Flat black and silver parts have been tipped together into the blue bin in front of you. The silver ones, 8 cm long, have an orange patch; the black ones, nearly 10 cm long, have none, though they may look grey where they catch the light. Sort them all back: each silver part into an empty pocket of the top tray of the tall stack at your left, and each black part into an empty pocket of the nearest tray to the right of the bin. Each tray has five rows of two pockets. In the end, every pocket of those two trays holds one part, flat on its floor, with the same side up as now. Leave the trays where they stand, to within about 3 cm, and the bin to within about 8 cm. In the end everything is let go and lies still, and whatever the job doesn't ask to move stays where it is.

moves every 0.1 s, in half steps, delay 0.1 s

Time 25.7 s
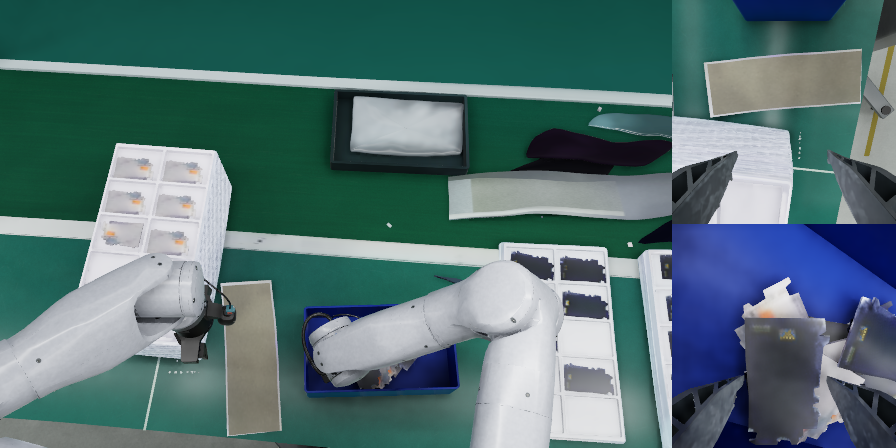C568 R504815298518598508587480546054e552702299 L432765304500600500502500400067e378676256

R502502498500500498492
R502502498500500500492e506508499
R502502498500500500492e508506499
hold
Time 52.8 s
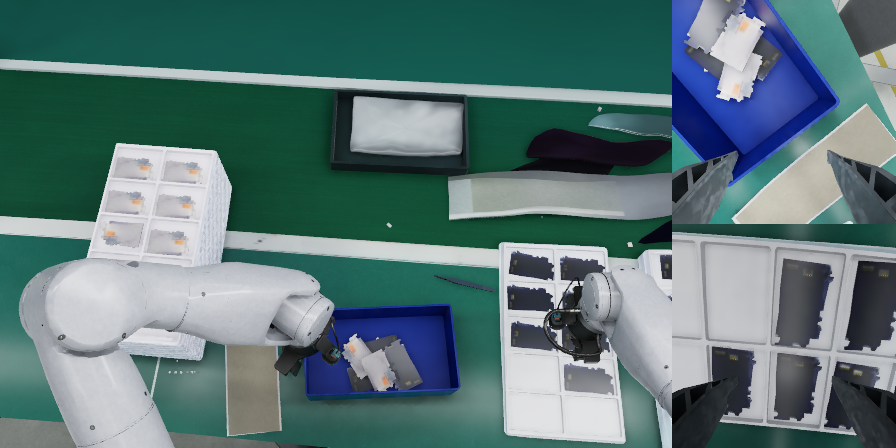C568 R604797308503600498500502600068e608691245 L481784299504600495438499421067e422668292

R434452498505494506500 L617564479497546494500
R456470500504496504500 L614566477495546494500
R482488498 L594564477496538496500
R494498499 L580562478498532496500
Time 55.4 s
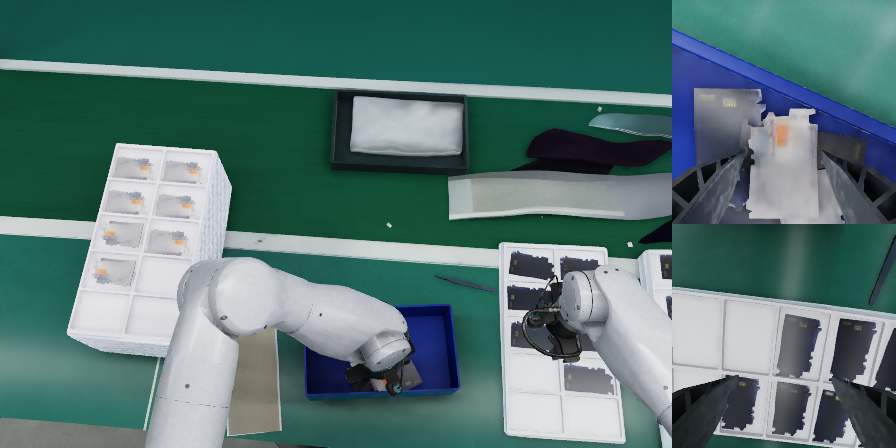C568 R592788307500600500497500600068e609693239 L513817294509599491410504456051e456695302

L500500500500500500492
L500500500500500500492
L500500500500500500492
L500492500
L500486500
L498470504
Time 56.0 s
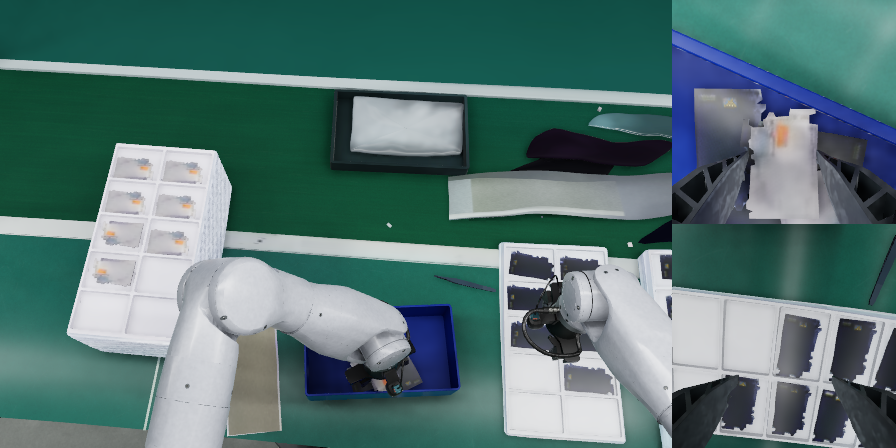C568 R592788307500600500497500600068e609693239 L513816294509599491410504456051e455694302

L497460508
L486438521500496500490
L475422528500494500490
L450406543502486498490
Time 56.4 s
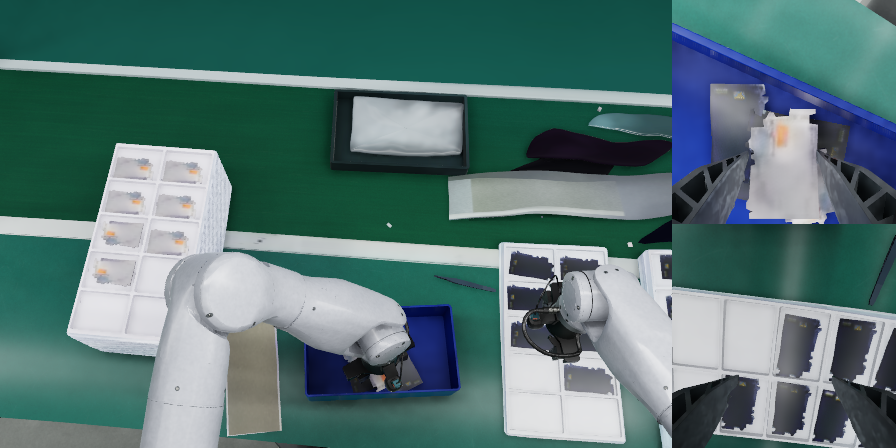C568 R592788307500600500497500600068e609693239 L511805296508599490411503454051e449686301

L432400547500482498490
L410402551500476498490
L402406551502472496490e374444466
L390418548500468496490e369456454
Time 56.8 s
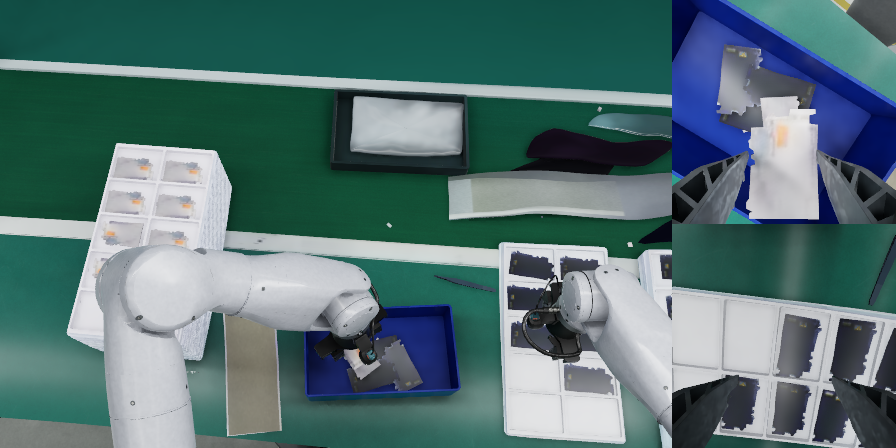C568 R592788307500600500497500600068e609693239 L494787305511599491419504441051e430673296

L386424547500466496490
L382432545498466496490
L378438548498466496490
L374446548498464496490
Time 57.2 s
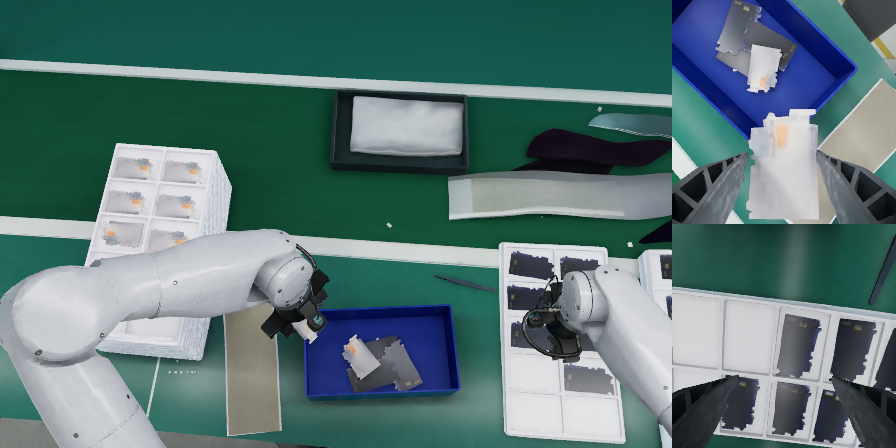C568 R592788307500600500497500600068e609693239 L470773314515599492435504424051e407668285

L372450546498462496490e403512425
L370458546497462494490e411524428
L372466546497462494490
L368476546497460494490
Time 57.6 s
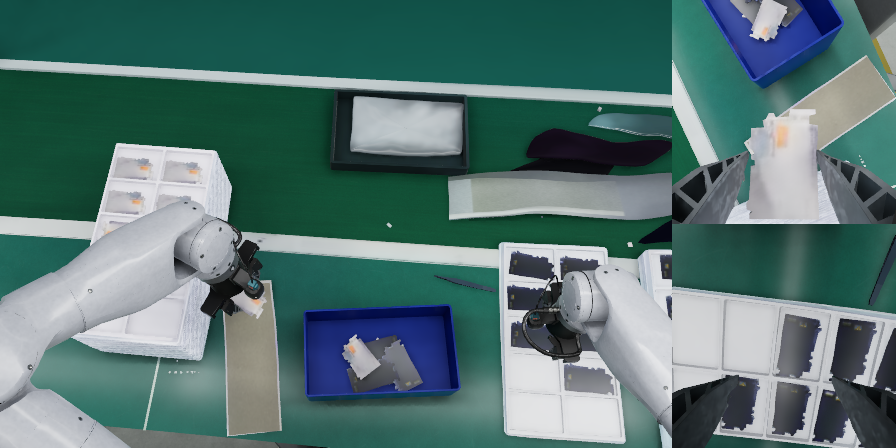C568 R592788307500600500497500600068e609693239 L444765323519598494457502410051e390670272

L366482547497460494490
L367502542495462494490
L373518540495464494490
L402544525496472496490e484540498
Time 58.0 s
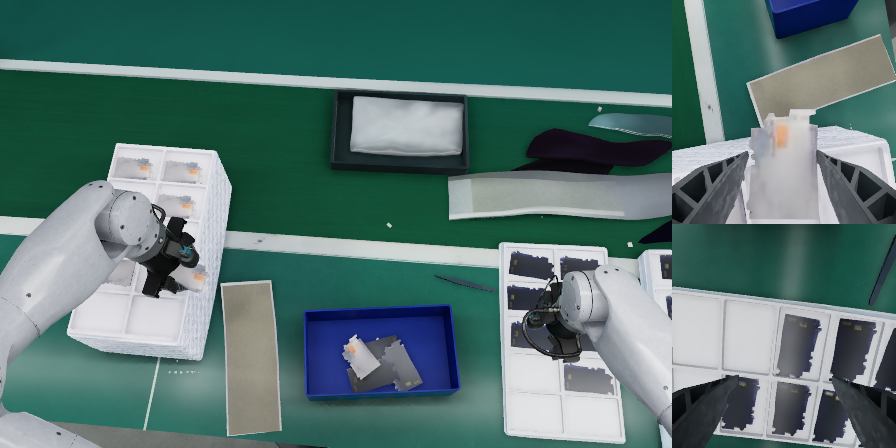C568 R592788307500600500497500600068e609693239 L421764331523597496478502402051e383674265

L427562517496478498490e491540509
L465558507498488498490
L484548501
L498532498
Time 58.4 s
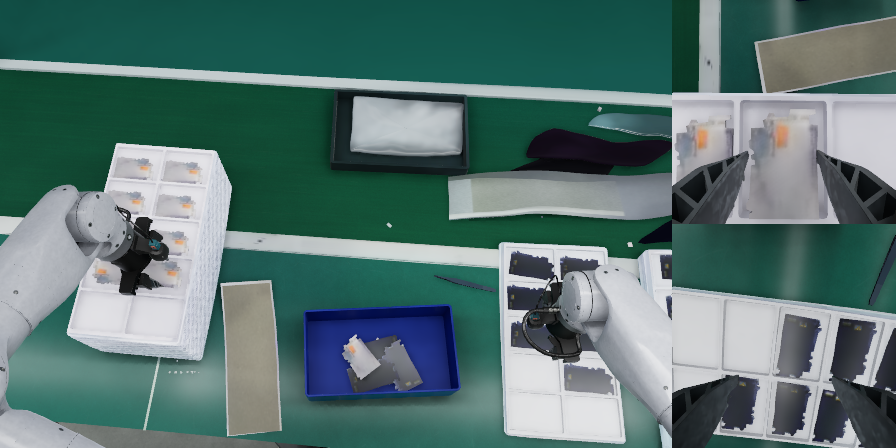C568 R592788307500600500497500600068e609693239 L408776334525597498491500400051e382680267

L500522498
L500510500
hold
hold
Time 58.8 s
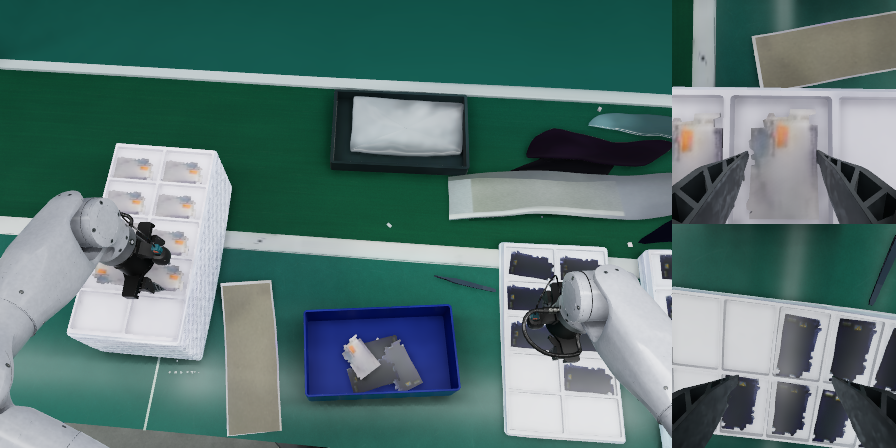C568 R592788307500600500497500600068e609693239 L408779334525597498491500400051e382682267

hold
hold
R488490499498504500500 L502498502500500498514
R478482498498510500500 L502498502500500498508
R446480499500524502500 L500494500
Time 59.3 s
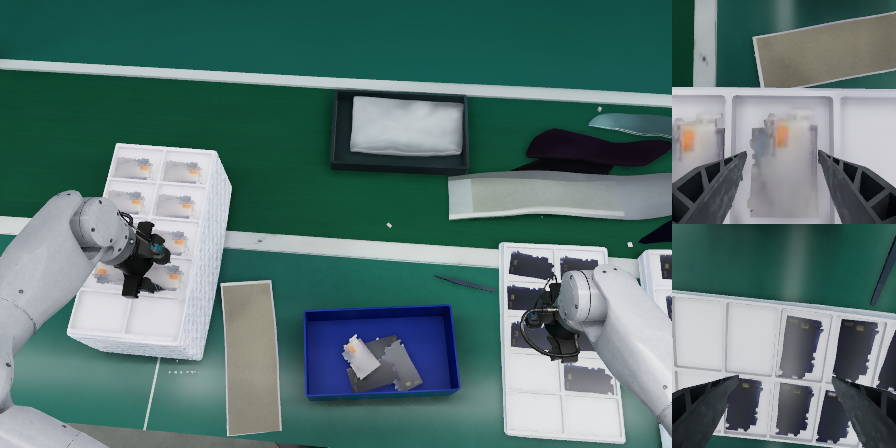C568 R590787307500600499501501600068e609692240 L408779334525597498491500400059e382682267

R417482498502538502500 L500488498
R393492494500546502500 L502476498
R378500489498552502500 L504470496500500502500
R374512482496554502500 L518466478501496506500
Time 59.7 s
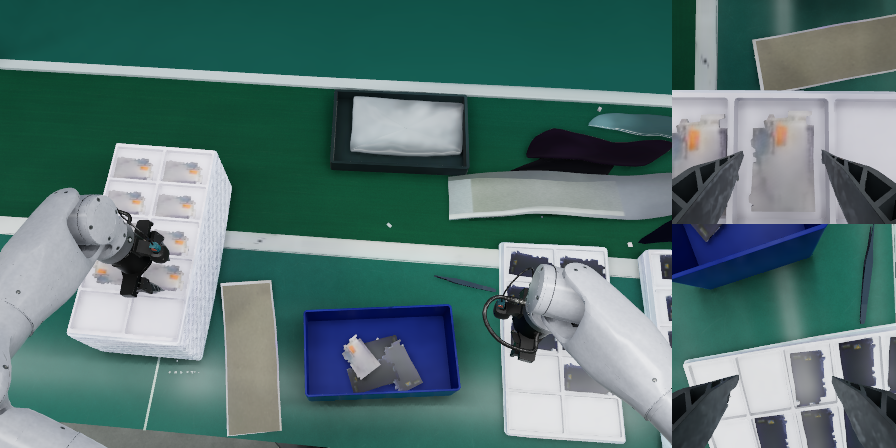C568 R570785307498600501537500593068e608690245 L408775334524597497491499400059e381681265

R371520478494554503500 L533466461501494508500
R373532472494554503500 L552466437501496510509
R367536476494564499500e437462618 L563468422501494514509
R356556463492572497500e416470638 L574474411501494516506
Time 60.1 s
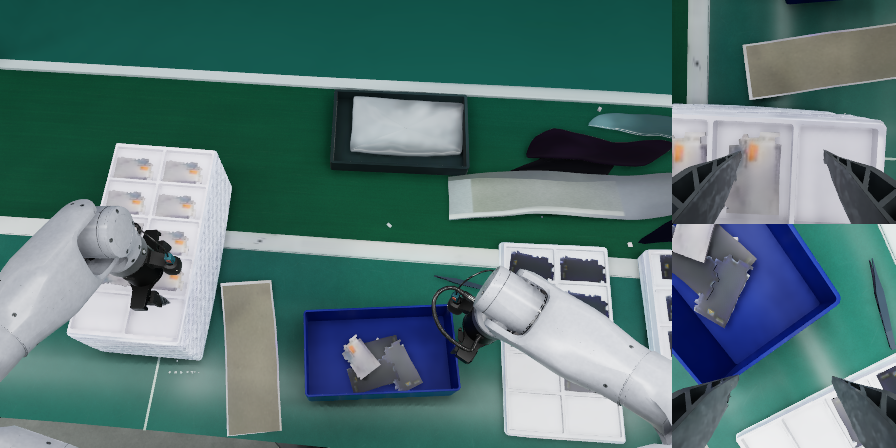C568 R549788305492600501562503579068e603687257 L416769322514599498497499400066e379678259

R347574454487580493500e396488656 L576478411502494518500
R368596442485576489500e394514651 L567482419501494514500
R393614432483570486500e396542638 L558486430501496512500e499496494
R435606432485546485500e419552600 L540490454503498508500
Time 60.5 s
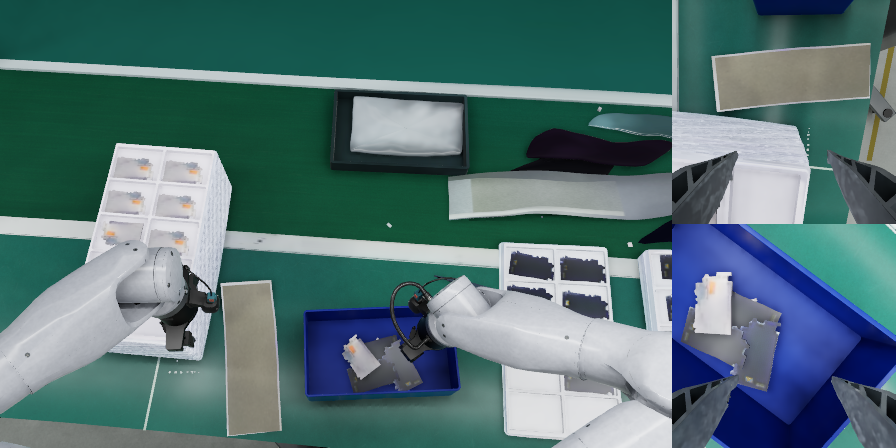C568 R528799303491600503587507549068e593687273 L429766306502600500503500400067e377677254

R471578448489514491500e453546555 L529496467501500506500
R490534481 L515498485
R498508498 L505500493
hold
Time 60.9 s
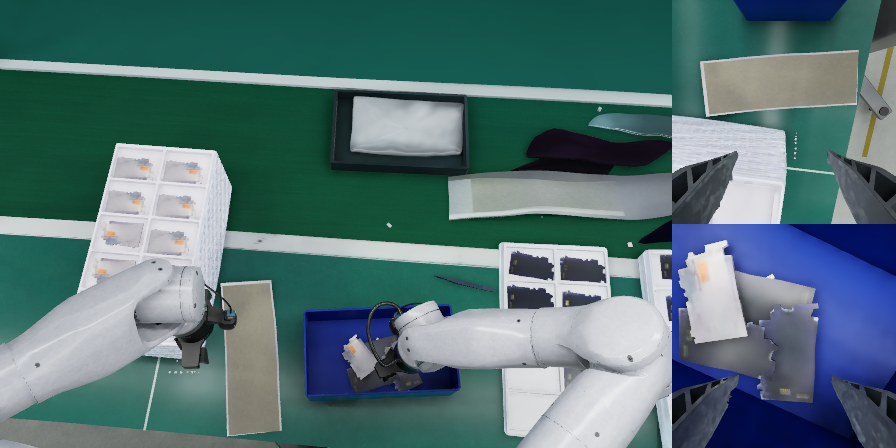C568 R524809296495600498590505544068e585693283 L433765302500600500503500400067e378676255

R498500504
R498500504
R498500504
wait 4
R502484504 L514506501500504498500
R505468508 L526510500500510498500
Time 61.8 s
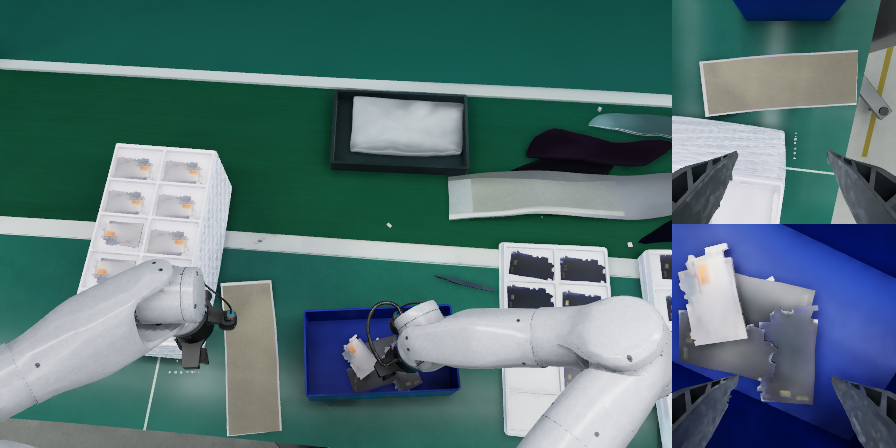C568 R524808296495600498590506544068e586691281 L434766302500600500503500400067e379676257

R526444518502488500500 L554524499500524500500
R546428524502476500500 L578536499500532500500
R579428529504466500500 L600548493498542500500
R599432529506458499500 L614556493498548498500e591486612
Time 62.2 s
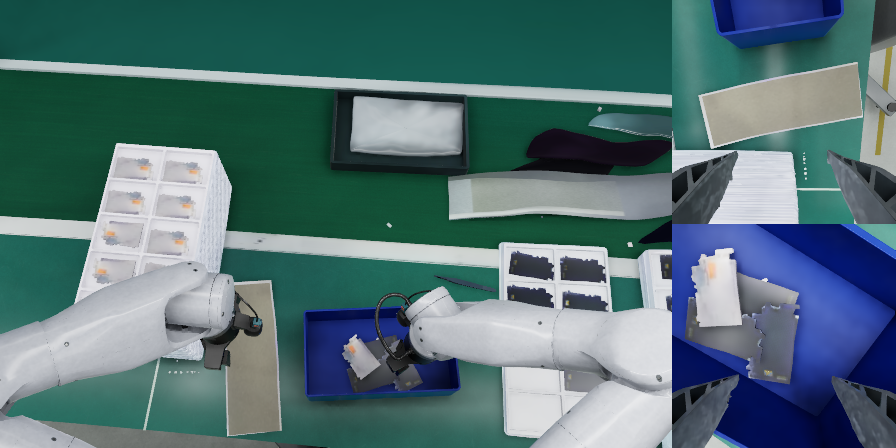C568 R533796300496600498580505560068e593686273 L448772303501600501483501402067e388674269

R617444523504454500500 L622562495498550498500e607498615
R622454521504450500500e542466410 L620564495500550500500
R642464517502442498500e517436426 L622566493500550500500
R664464519503432494500e506424433 L624568492500550498500
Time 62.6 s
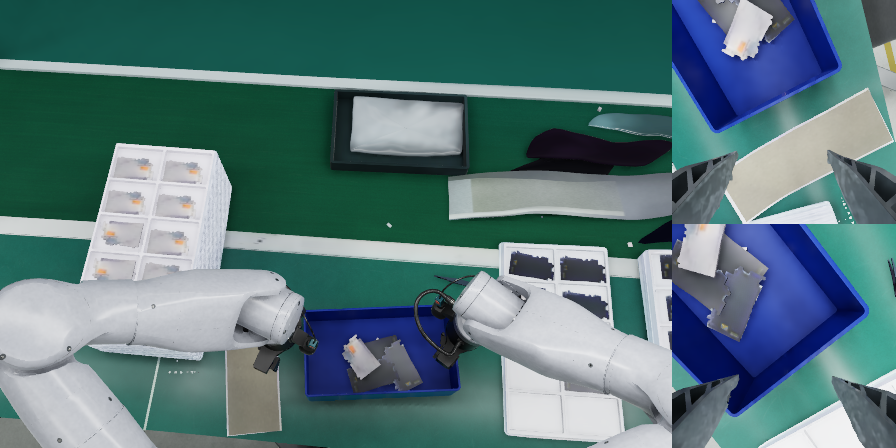C568 R551789304495600500556503583068e601681258 L472784302503600501450502413067e408676289

R680468515501426492500e502434440 L620572495500546498500
R686474511501424490500e501450448 L616574495500544498500
R664488509501436490500e501474466 L600572495500540498500
R622502511501458494500 L584570494500532500500
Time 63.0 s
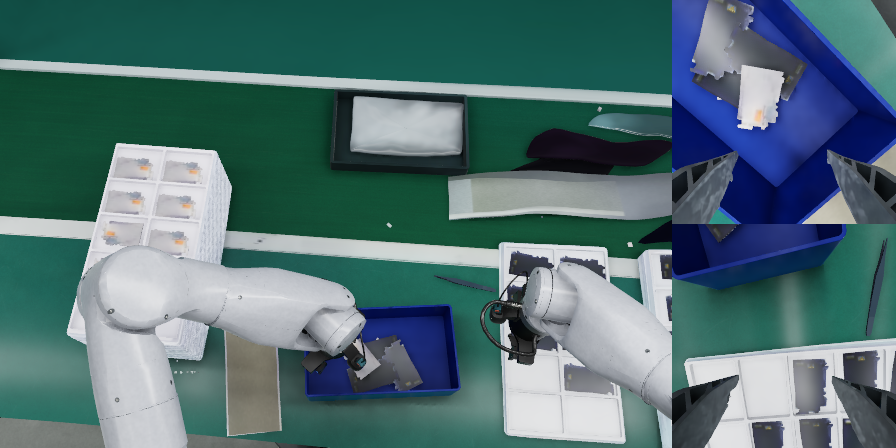C568 R582785306499600500509500600068e602673250 L495798302505600500426504433067e430684300

R567514506500474498500 L552558495500520500500
R540522500500488498500 L528544495500510500500
R516516499 L510524499
R506508497 L504508498
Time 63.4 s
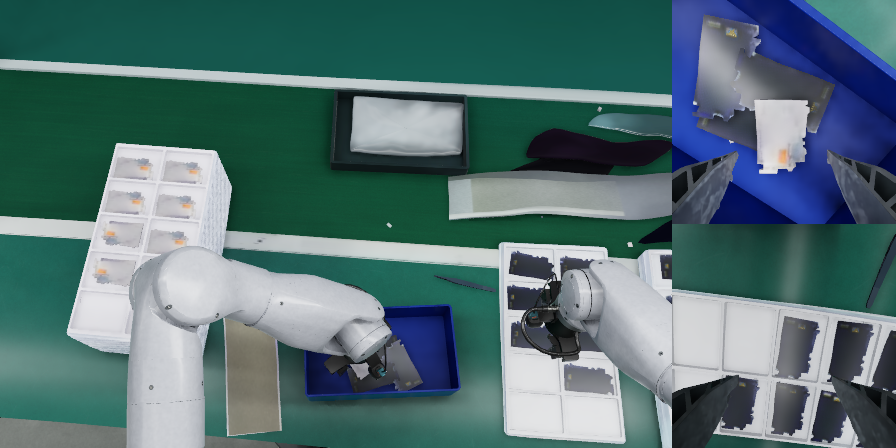C568 R592788308500600500496500600068e602673250 L502807302505600500420504440067e441691303

hold
hold
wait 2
L506514499
L508530497
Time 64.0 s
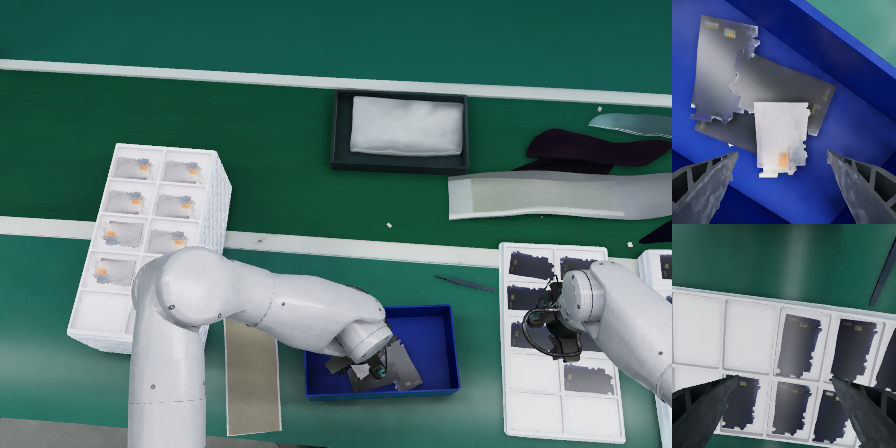C568 R592788307500600500496500600068e602673250 L502808302505600500420504440067e442693303

L506542495
L504544496
L502534496
L502524496
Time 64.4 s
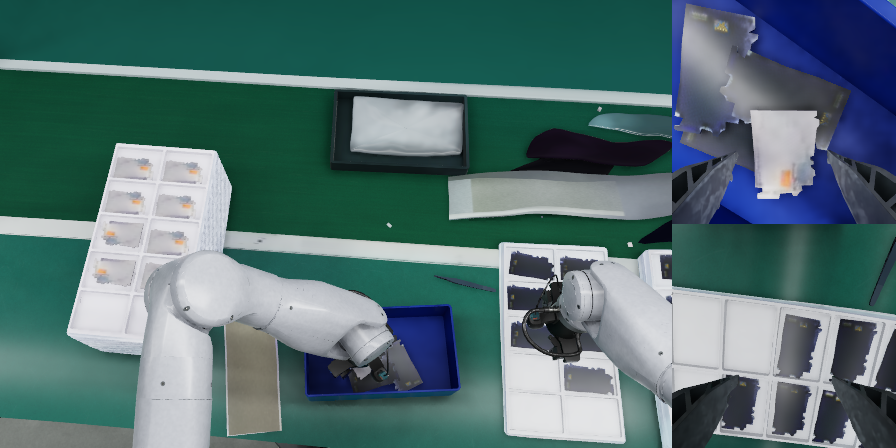C568 R592788307500600500496500600068e602673250 L503816301505600500420504440067e444697303

L502512498
L500504500
hold
hold
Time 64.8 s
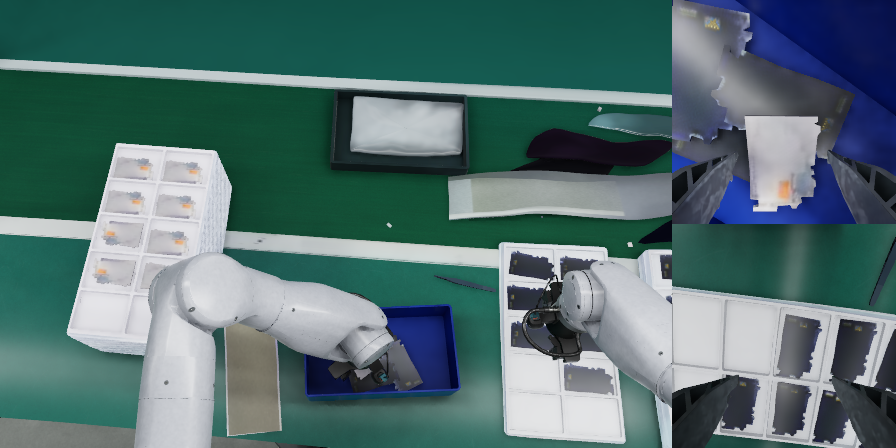C568 R592788307500600500496500600068e602673250 L503817301505600500420504441067e445699303

L500502502
L500504502
L502502498500500498475
L502500498500502498475
L500500498498502500485
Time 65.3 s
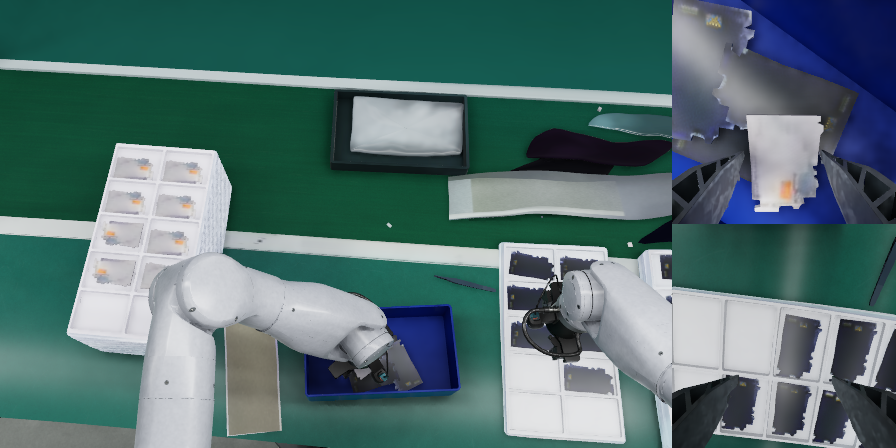C568 R592788307500600500496500600068e602673250 L503818301506600500419505441051e445699303

L498500498498500500492
L498500500500498500492
L500500500500500500492
hold
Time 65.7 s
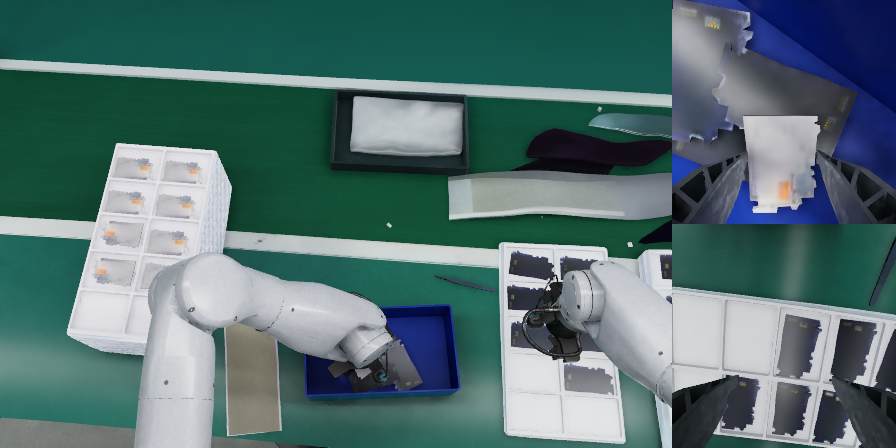C568 R592788307500600500496500600068e602673250 L503818301506600500420504441051e444699303

hold
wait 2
L500494500
L500486500
L500470500
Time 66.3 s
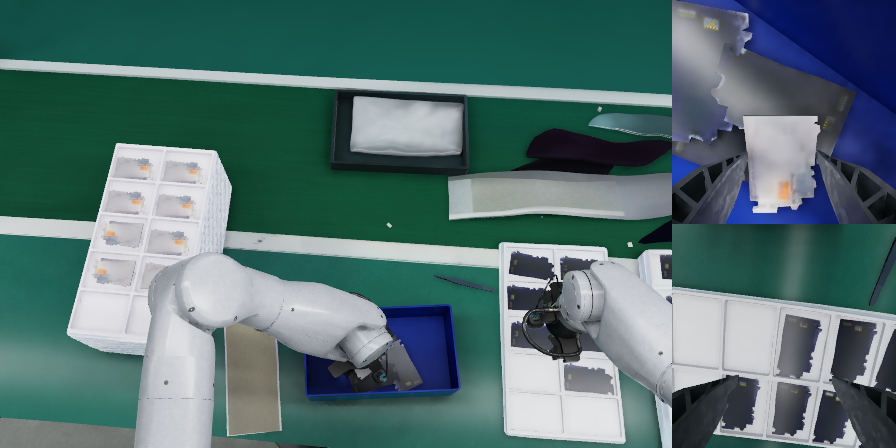C568 R592788307500600500496500600068e602673250 L503817301505600499419504441051e444697303

L500460502
L500438504
L498418504
L485396511502494500490
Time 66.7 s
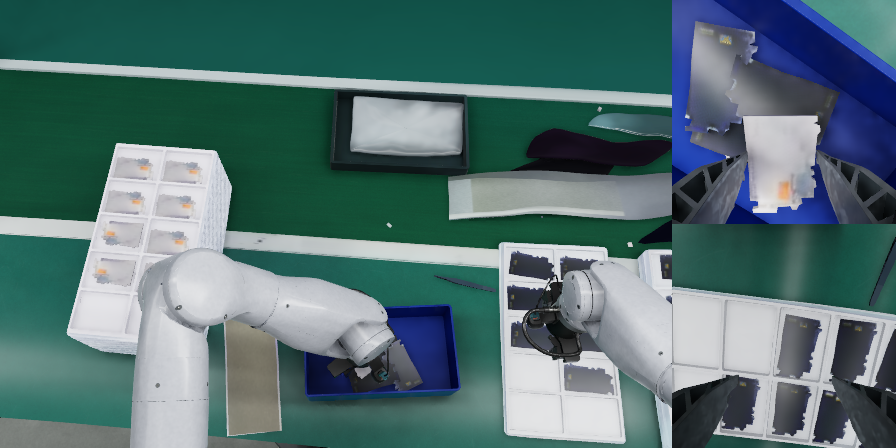C568 R592788307500600500496500600068e602673250 L503806300505600499419503441051e440689302

L469382515502490500490
L444382519502486500490
L425386519502482500490
L406400521502476502490
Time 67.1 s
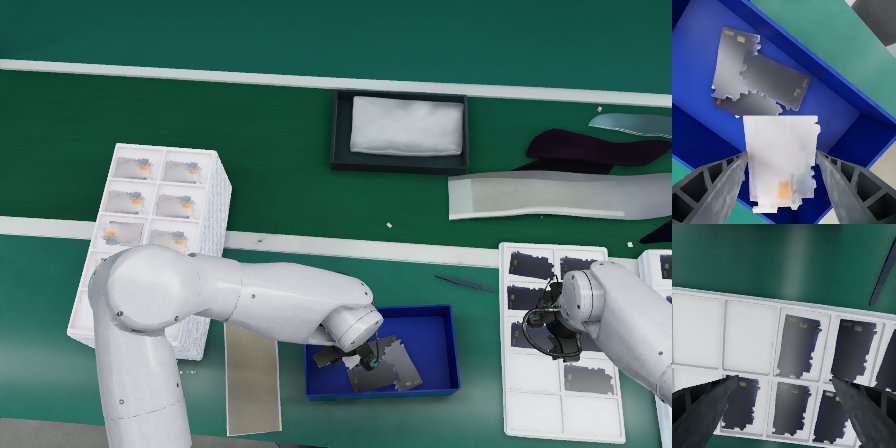C568 R592788307500600500496500600068e602673250 L492783302504600499425502434051e426675296

L396412522502472502490
L381428521500470502490e381472429
L375438522500468502490e382486421
L373452520500466502490
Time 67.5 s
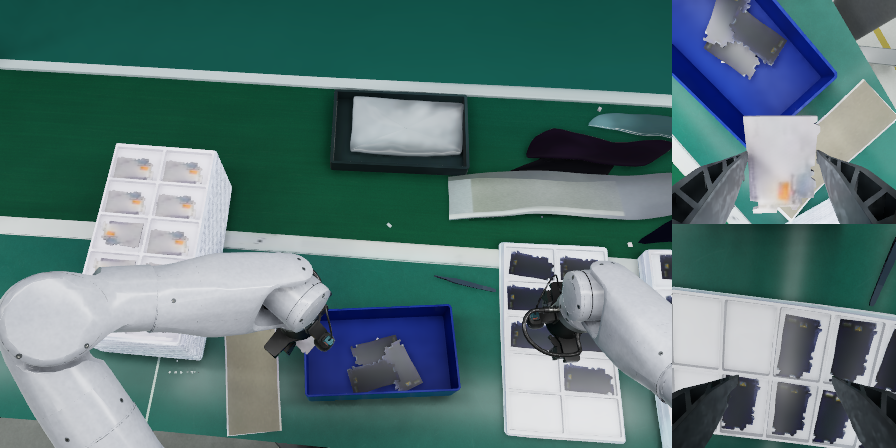C568 R592788307500600500496500600068e602673250 L469768306502600499440500420051e405667283

L371460520502466502490
L367472518502466502490
L367480518502466500490
L369494516500464500490
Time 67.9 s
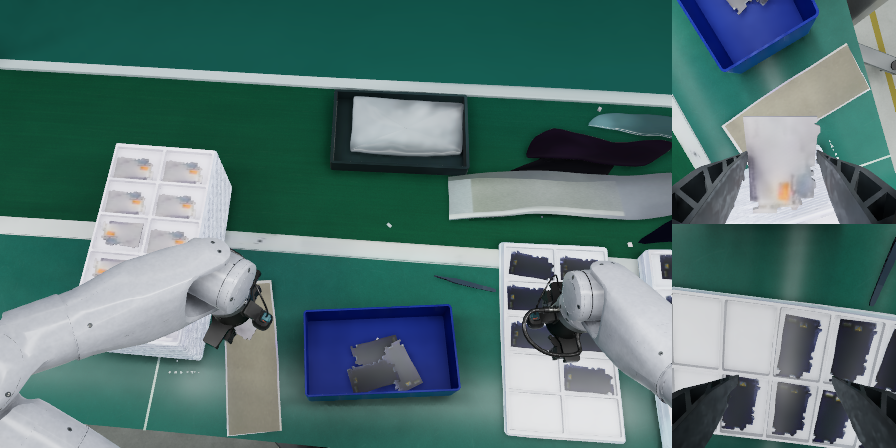C568 R592788307500600500496500600068e602673250 L441762310499600500459499409051e387669267

L369502520500464500490
L375520518500466500490
L381532517502468502490
L410550508502476500490
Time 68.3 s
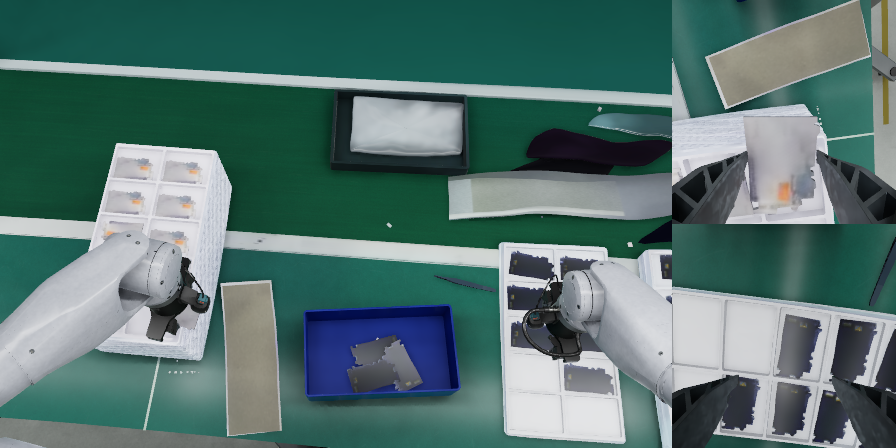C568 R592788307500600500496500600068e602673250 L415766314497600500481499402051e378677255

L438558506500482500490
L468554503500490500490
L486544499
L498532496
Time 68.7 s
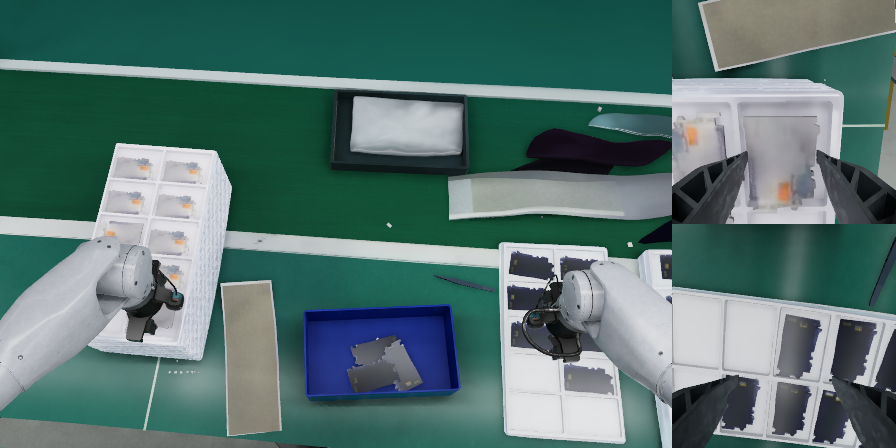C568 R592788307500600500496500600068e602673250 L407776315497600501489500401051e375682252

L500524498
L500512500
hold
hold
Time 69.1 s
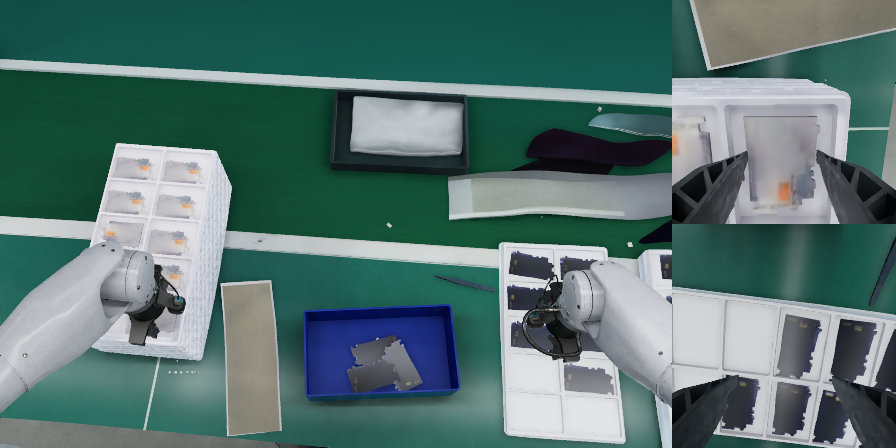C568 R592788307500600500496500600068e602673250 L407779314497600500489500401051e375683253

hold
R486492497498506500500 L502498502500500500514
R473486494498512500500 L500498502500500500508
R439484492494528503500 L500494500
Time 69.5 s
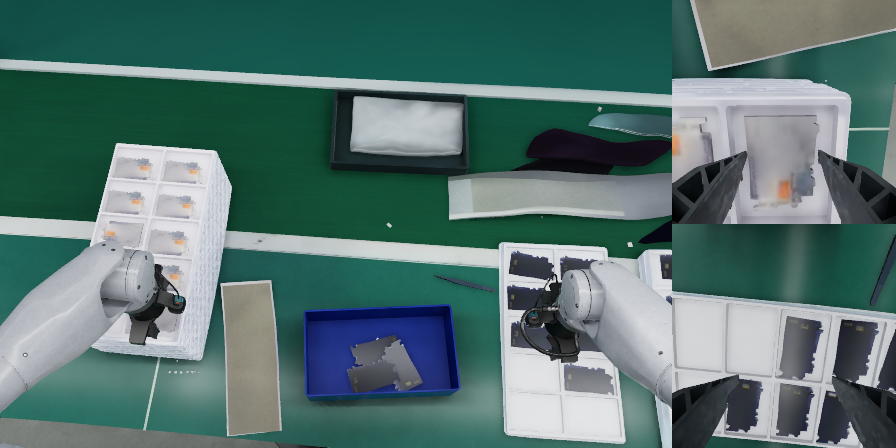C568 R590787307500600499502501600068e602673250 L407779315497600500489500401059e375682253

R410488486492542503500 L500488500
R384496481488550503500 L504478498
R371504474486556503500 L506470497
R365512470484558501500 L525464488500494498509
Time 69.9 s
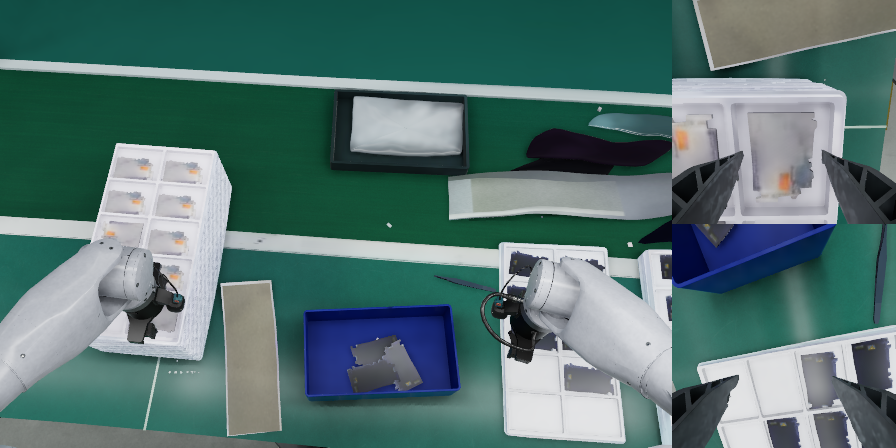C568 R568785304496600493540508591068e601676254 L407775314497600500489499401059e375682252

R362520465482558502500 L544460478502492498509
R364530460480558500500 L573462465502490496506
R361536457478560498500 L590466457502488496500
R357546453475564492500e401474624 L587474460502490498500
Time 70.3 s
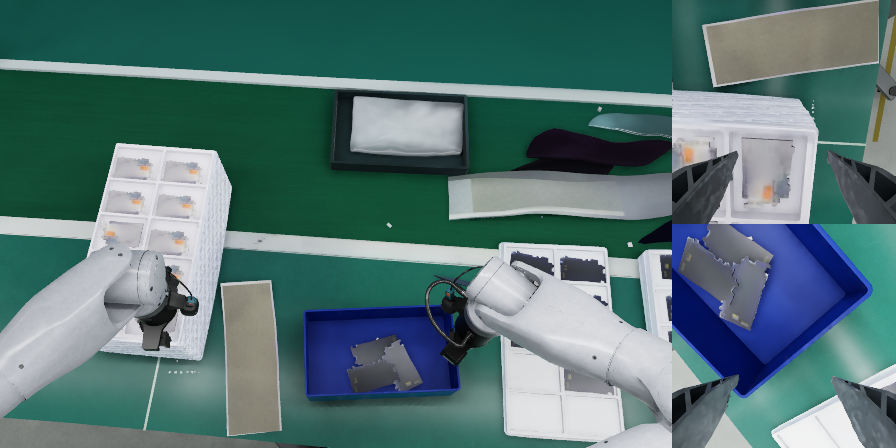C568 R545789300490599487571517568068e597682265 L420768308499600500499500400067e375681251

R344558446473572490500e374474640 L577480463500492498500
R362576441472568484500e370498635 L554490471
R386592436472560481500e378528618 L534496481500498500500
R429586444480536484500e413542582 L517498490
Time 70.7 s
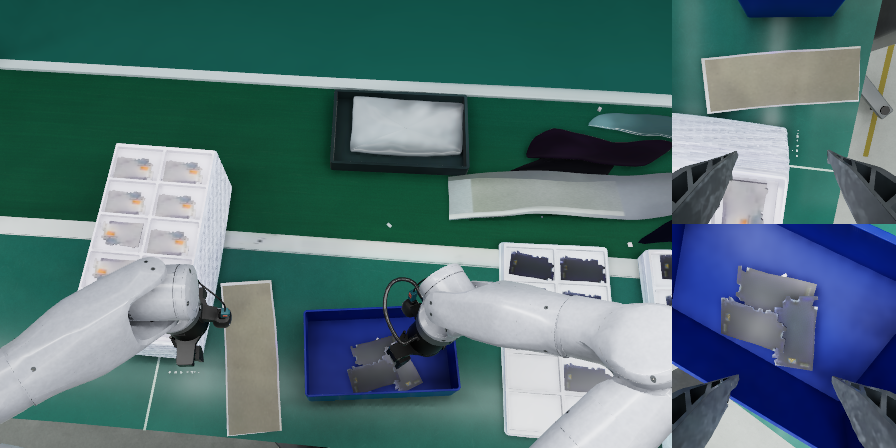C568 R521799294485597479593521531068e585682280 L432765302500600500504500400067e377678253

R468562459491508493500 L506500495
R492528483 Le504486502
R497508494 Le504486500
hold
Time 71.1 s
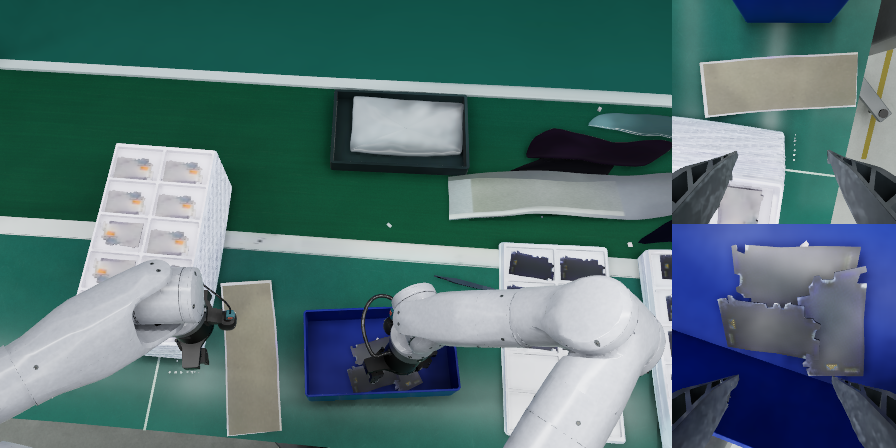C568 R517807289487596476594520527068e576687288 L433765302500600500504500400067e377677254

hold
L502500496
hold
hold
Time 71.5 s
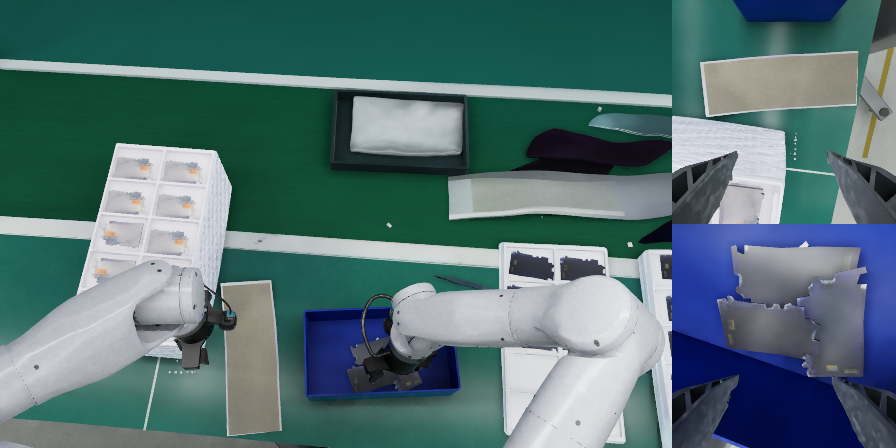C568 R517807289487596476594519527068e576687288 L433765302500600500503500400067e377677254

hold
hold
R504506498502500498460
R508510495504500498460
